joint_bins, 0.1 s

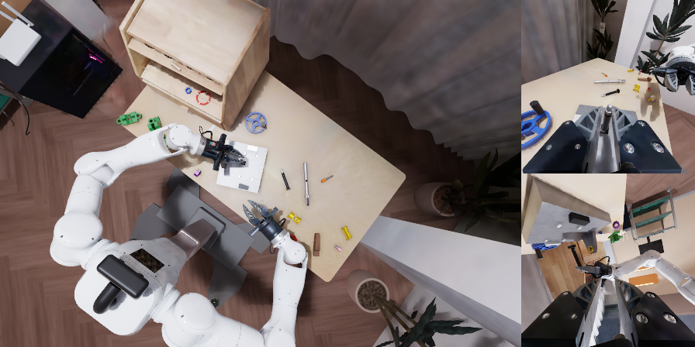R joints -67 -17 31 -93 -107 16 -58, 346 -145 175, 21 97 -10, -93 23 28, 22. L joints 58 -52 -45 -92 -42 29 -36, 471 -12 150, 28 -85 -44, -90 -40 19, 12. Camera 429 -148 1280, 4 3 -100, 58 -81 0

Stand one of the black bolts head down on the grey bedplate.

126 132 128 127 128 132 129 61 127 125 129 130 130 130 133 0
